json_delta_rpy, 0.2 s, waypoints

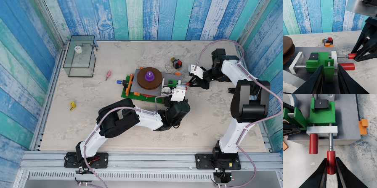R 367 -204 103, 10 61 -79, 98 -18 -1, 14. L 319 -126 121, 97 -17 -17, -17 -98 2, 23. Camera -177 29 949, 49 2 -87, 2 -100 -2

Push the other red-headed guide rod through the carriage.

{"right": {"position": {"x": 3.2, "y": 8.6, "z": 1.9}, "rotation": {"roll": 0.4, "pitch": -0.6, "yaw": -0.4}, "grip": 0.00}, "left": {"grip": 0.24}}
